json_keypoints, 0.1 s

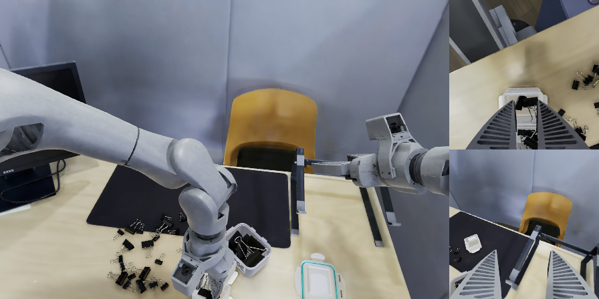R 595 -211 290, 70 32 -64, 42 -91 0, 88. L 377 60 57, 1 0 -100, 42 91 0, 36. Camera 20 12 800, 76 5 -65, 9 -100 3
{"right": {"points": [511.7, -249.1, 366.8, 572.9, -161.6, 289.8, 618.0, -259.7, 290.0]}, "left": {"points": [375.9, 59.4, 177.4, 388.4, 85.1, 57.5, 364.9, 33.9, 57.3]}}

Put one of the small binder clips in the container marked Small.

{"right": {"points": [511.6, -248.9, 366.7, 572.1, -160.4, 289.7, 618.2, -260.4, 289.7]}, "left": {"points": [391.6, 63.6, 213.0, 403.8, 88.5, 93.0, 380.6, 38.1, 93.0]}}
